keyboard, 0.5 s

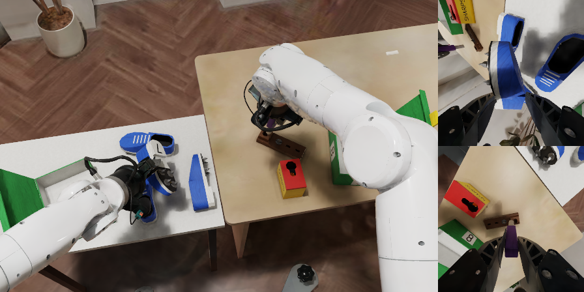R 139 896 571, 7 98 19, -78 -6 62, 20. L -173 909 445, 30 68 67, -71 63 -33, 50. Camera 1051, 0 88 48, 100 0 0

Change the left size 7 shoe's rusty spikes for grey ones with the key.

R> a3 f36 w25 i2 q5 l2 x20 L> a72 f5 s7 k6 j9 x41
